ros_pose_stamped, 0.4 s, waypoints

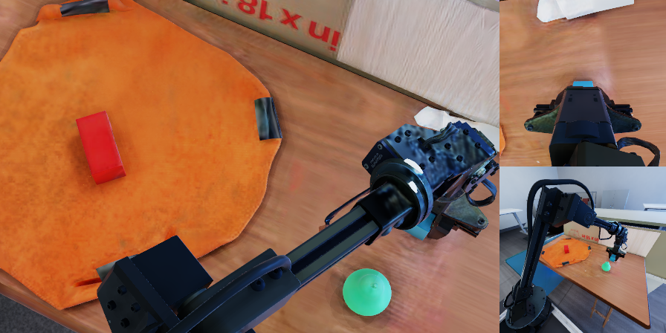R 371 -168 19, 2 0 -100, -8 -100 0, 26. Camera 99 -131 743, 31 16 -94, 45 -89 0
pose: {position: {x: 0.3710, y: -0.1682, z: 0.0187}, orientation: {x: 0.999, y: -0.039, z: 0.011, w: 0.000}}
gripper: {position: 0.0262}

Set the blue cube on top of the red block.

pose: {position: {x: 0.3702, y: -0.1674, z: 0.0272}, orientation: {x: 0.999, y: -0.038, z: 0.010, w: 0.002}}
gripper: {position: 0.0120}
